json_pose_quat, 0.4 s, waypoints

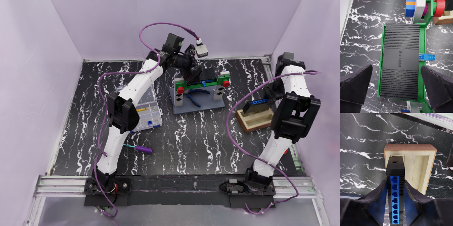R 375 -433 112, 10 -27 -96, -96 -29 -2, 27. L 462 -85 216, 24 -81 -54, -97 -23 -7, 86. Camera -186 13 939, 51 2 -86, 1 -100 -2
{"right": {"position": [0.375, -0.433, 0.112], "rotation": [0.078, 0.794, -0.591, 0.121], "gripper": 0.027}, "left": {"position": [0.462, -0.085, 0.216], "rotation": [0.271, 0.678, -0.557, 0.396], "gripper": 0.086}}

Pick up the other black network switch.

{"right": {"position": [0.374, -0.436, 0.100], "rotation": [0.081, 0.799, -0.586, 0.109], "gripper": 0.013}, "left": {"position": [0.458, -0.088, 0.203], "rotation": [0.254, 0.688, -0.568, 0.372]}}
